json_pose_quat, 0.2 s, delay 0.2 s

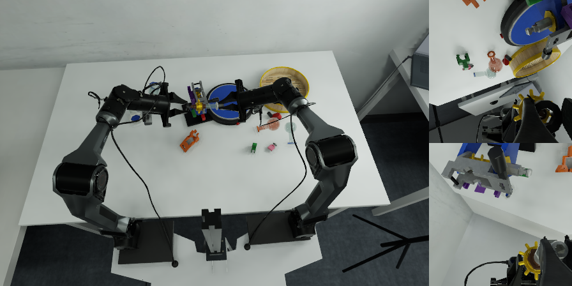R 372 -53 214, 20 82 -53, -93 -2 -38, 14. L 363 83 229, 27 -74 -62, 92 2 38, 26. Camera -144 -4 924, 46 -1 -89, -6 -100 -1
{"right": {"position": [0.372, -0.053, 0.214], "rotation": [0.439, -0.683, 0.547, 0.204], "gripper": 0.014}, "left": {"position": [0.363, 0.083, 0.229], "rotation": [0.409, 0.683, 0.585, -0.153], "gripper": 0.026}}

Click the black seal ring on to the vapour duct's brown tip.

{"right": {"rotation": [0.439, -0.684, 0.546, 0.204], "gripper": 0.000}, "left": {"position": [0.363, 0.077, 0.227], "rotation": [0.408, 0.683, 0.586, -0.155], "gripper": 0.014}}
